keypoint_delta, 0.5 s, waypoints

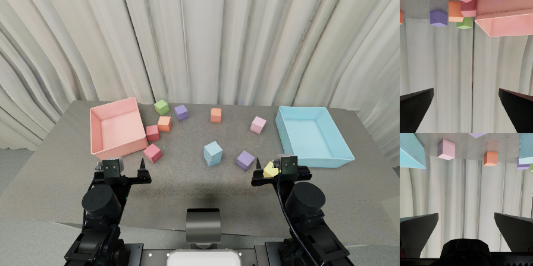R 226 507 267, -5 24 97, -100 5 -6, 84. L -245 503 263, -4 22 98, -100 0 -4, 84. Camera 759, -2 80 60, 100 2 0

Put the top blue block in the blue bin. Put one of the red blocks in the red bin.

R437484585474596467482609422 L530531578448563437434547502
